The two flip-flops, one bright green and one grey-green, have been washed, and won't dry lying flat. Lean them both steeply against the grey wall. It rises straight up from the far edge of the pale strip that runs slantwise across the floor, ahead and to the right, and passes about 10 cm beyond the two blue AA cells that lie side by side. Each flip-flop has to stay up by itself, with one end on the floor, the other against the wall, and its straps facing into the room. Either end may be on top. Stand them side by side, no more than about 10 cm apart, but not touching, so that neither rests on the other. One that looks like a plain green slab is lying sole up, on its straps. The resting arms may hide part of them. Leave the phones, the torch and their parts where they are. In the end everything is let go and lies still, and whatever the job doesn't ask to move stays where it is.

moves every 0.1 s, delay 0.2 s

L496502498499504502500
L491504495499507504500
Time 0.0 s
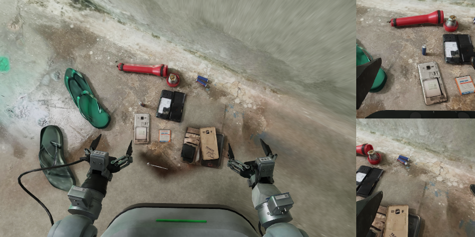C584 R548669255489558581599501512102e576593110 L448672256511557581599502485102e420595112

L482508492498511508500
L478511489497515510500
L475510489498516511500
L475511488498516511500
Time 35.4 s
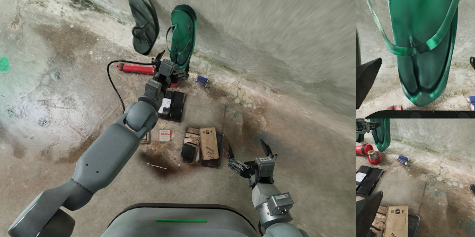C584 R548669255489558581599501512102e576593110 L496690330534539585592503461101e420624198

L495476477
L492474480
L494478485
L496483489
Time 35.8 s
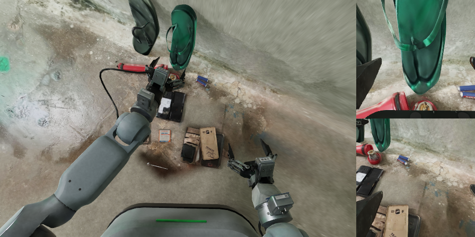C584 R548669255489558581599501512102e576593110 L493681321535539585592503461101e411622191

L498491494
L498497498
hold
L498501500
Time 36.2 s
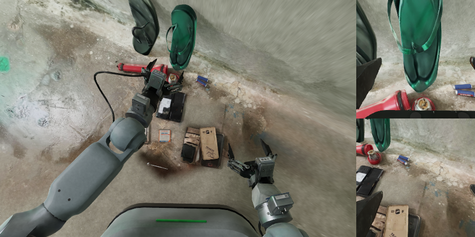C584 R548669255489558581599501512102e576593110 L492677318536538585592503460101e408621188

L498501500
hold
hold
hold
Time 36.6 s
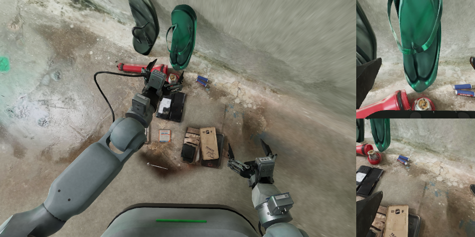C584 R548669255489558581599501512102e576593110 L492677318535539585592503461101e408621188

hold
hold
hold
hold
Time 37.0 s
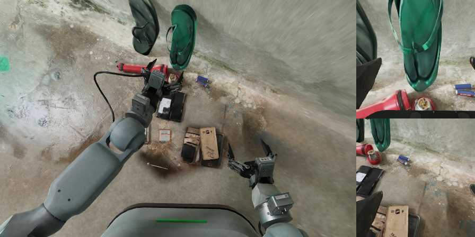C584 R548669255489558581599501512102e576593110 L492677318535539585592503461101e408621188

hold
hold
hold
hold
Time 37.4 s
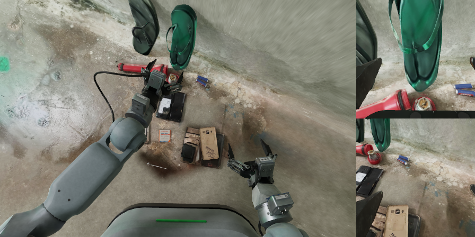C584 R548669255489558581599501512102e576593110 L492677318535539585592503461101e408621188

done
